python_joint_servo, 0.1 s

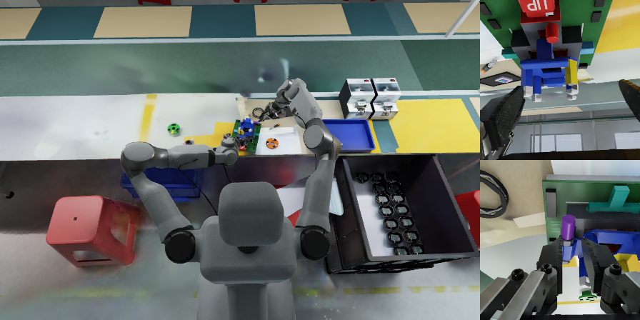R joints -139 -76 68 34 -97 10 68, 711 -100 103, 9 51 -85, -98 19 1, 21. L joints 139 58 -95 -110 52 0 55, 600 19 119, 76 -19 -62, 23 97 -1, 83. Camera -160 26 1257, 47 -1 -88, -2 -100 0
right.servo_j([-2.418, -1.327, 1.181, 0.585, -1.695, 0.170, 1.187])
right.gripper.move(0.021)
left.servo_j([2.422, 1.018, -1.656, -1.917, 0.900, -0.006, 0.964])
left.gripper.move(0.083)

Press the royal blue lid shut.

right.gripper.move(0.020)
left.servo_j([2.465, 1.048, -1.633, -1.857, 0.941, 0.019, 0.938])
